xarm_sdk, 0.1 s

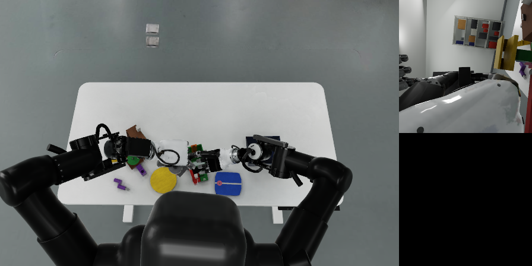R 356 10 224, 16 98 10, 12 8 -99, 15, tips -19 118 200, -20 161 220, -32 110 174, -53 115 167, -72 125 156. L 301 51 292, -15 6 -99, 6 -100 -7, 14, tips 30 117 189, 33 168 199, 39 126 149, 60 131 142, 82 135 135. Camera 15 -40 1221, 40 1 -92, -2 -100 -2
right.set_servo_cartesian([356.4, 10.4, 223.7, -84.2, -6.2, -9.9])
right.set_gripper_position(141)
right.move_thumb(-19.4, 118.4, 199.9)
right.move_index(-20.3, 160.9, 219.7)
right.move_middle(-31.6, 109.7, 174.1)
right.move_ring(-52.9, 115.2, 167.2)
right.move_little(-72.0, 125.0, 156.4)
left.set_servo_cartesian([300.7, 50.6, 292.3, -175.9, 8.3, 4.3])
left.set_gripper_position(139)
left.move_thumb(30.2, 116.8, 189.5)
left.move_index(32.8, 168.4, 199.1)
left.move_middle(38.7, 126.3, 148.5)
left.move_ring(60.3, 130.7, 141.8)
left.move_little(81.5, 134.5, 135.4)

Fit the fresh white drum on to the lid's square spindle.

right.set_servo_cartesian([356.3, 10.6, 223.9, -84.2, -6.2, -9.9])
right.set_gripper_position(0)
right.move_thumb(-19.2, 118.0, 200.1)
right.move_index(-20.4, 160.6, 219.6)
right.move_middle(-31.6, 109.7, 174.0)
left.set_servo_cartesian([298.0, 46.8, 292.3, -175.9, 8.2, 2.8])
left.set_gripper_position(0)
left.move_thumb(30.2, 116.6, 189.5)
left.move_index(32.8, 168.6, 199.2)
